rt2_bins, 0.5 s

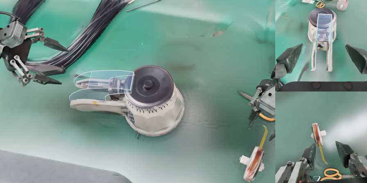R 288 -308 143, -38 17 -91, 40 91 1, 44. L 345 136 220, 9 -78 -62, -99 -11 0, 83. Camera 33 -199 791, 42 23 -88, 21 -96 -15

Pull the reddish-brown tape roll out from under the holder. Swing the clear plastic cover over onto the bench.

0 128 126 123 125 124 157 134 128 128 128 128 128 128 18
